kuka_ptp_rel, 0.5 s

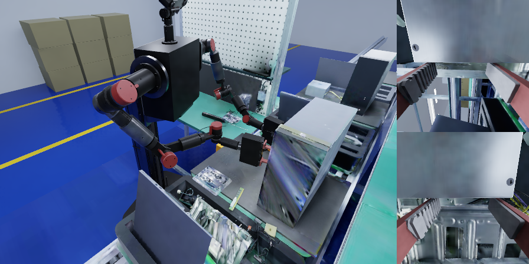R joints 120 -109 -139 -58 -81 58 -2, 578 -64 237, 99 -12 3, -2 3 100, 65. L joints -104 -79 143 -70 126 26 -57, 634 100 230, 86 -50 5, 4 -4 -100, 66. Torso joints 661. Base. Camera 536 -851 857, -32 76 -56, 92 39 0

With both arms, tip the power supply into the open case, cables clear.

R: PTP_REL {A1 3.25, A2 0.61, A3 1.40, A4 2.75, A5 1.39, A6 -2.05, A7 0.94}
R: GRIP(64.0)
L: PTP_REL {A1 -4.63, A2 -2.39, A3 1.36, A4 6.89, A5 1.76, A6 1.11, A7 -4.60}
L: GRIP(65.3)
